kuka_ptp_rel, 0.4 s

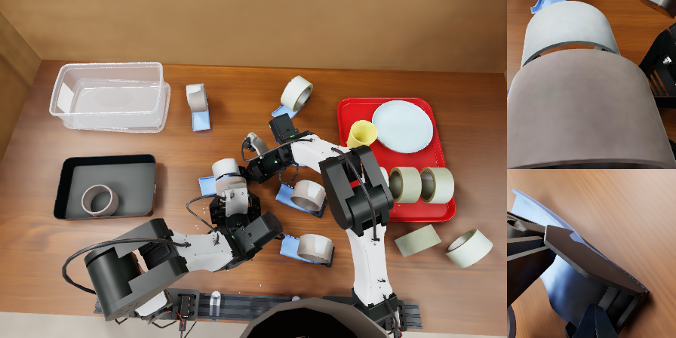R joints 25 132 83 -26 -45 -12, 353 54 18, -15 72 -67, 62 -46 -63, 0. L joints -56 96 30 7 -57 -50, 274 84 72, 86 21 -47, 22 -98 -5, 80. Camera 0 13 908, 39 2 -92, 5 -100 0

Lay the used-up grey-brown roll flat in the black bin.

R: PTP_REL {A1 0.13, A2 -1.35, A3 2.82, A4 -3.98, A5 -1.73, A6 -0.52}
L: PTP_REL {A1 2.44, A2 -23.69, A3 1.89, A4 -30.80, A5 12.50, A6 6.11}
L: GRIP(39.8)
